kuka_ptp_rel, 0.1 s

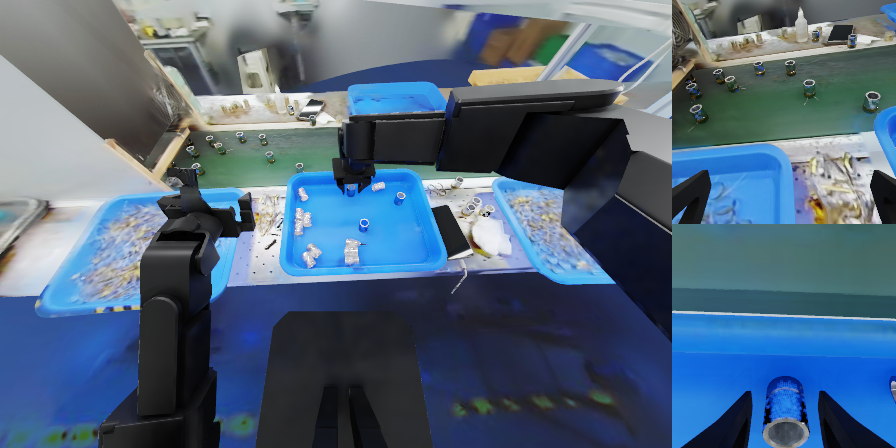R joints -75 11 97 -83 -103 -67 61, 576 -18 22, 0 0 -100, 8 -100 0, 41. L joints -12 -10 5 134 3 2 -51, 467 262 129, 94 9 -32, 5 -99 -13, 99. Torso joints 120. Base. Camera 219 23 442, 50 0 -87, 0 -100 0

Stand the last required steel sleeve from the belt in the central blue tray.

R: PTP_REL {A1 -0.01, A2 0.00, A3 -0.01, A4 0.00, A5 0.00, A6 -0.20, A7 0.56}
R: GRIP(42.0)
